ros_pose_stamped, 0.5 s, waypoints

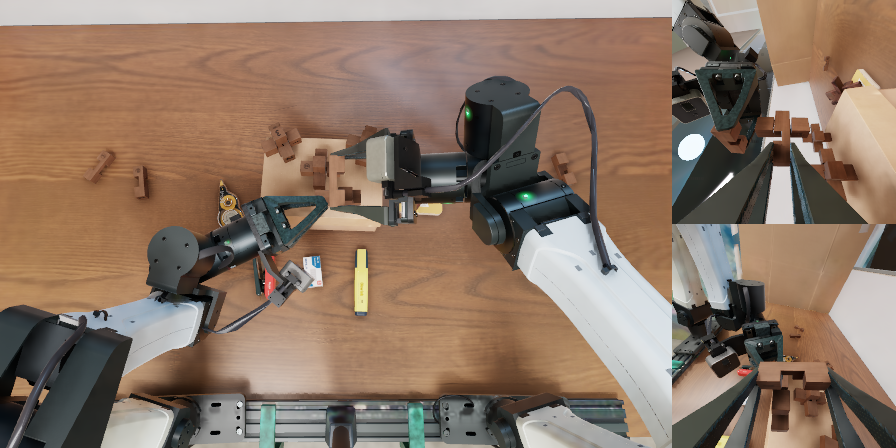R 312 1 255, 5 97 -24, 98 0 22, 61. L 301 32 193, 42 -91 5, 11 0 -99, 17. Camera 145 4 705, 25 1 -97, 0 -100 -1
right_pose: {position: {x: 0.3120, y: 0.0013, z: 0.2546}, orientation: {x: -0.508, y: -0.601, z: -0.493, w: 0.372}}
right_gripper: {position: 0.0608}
left_pose: {position: {x: 0.3013, y: 0.0319, z: 0.1935}, orientation: {x: -0.114, y: 0.681, z: -0.698, w: 0.190}}
left_gripper: {position: 0.0174}

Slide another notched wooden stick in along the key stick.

right_pose: {position: {x: 0.3052, y: 0.0033, z: 0.2406}, orientation: {x: -0.513, y: -0.601, z: -0.482, w: 0.379}}
right_gripper: {position: 0.0197}
left_pose: {position: {x: 0.3018, y: 0.0312, z: 0.1937}, orientation: {x: -0.114, y: 0.682, z: -0.698, w: 0.189}}
left_gripper: {position: 0.0000}
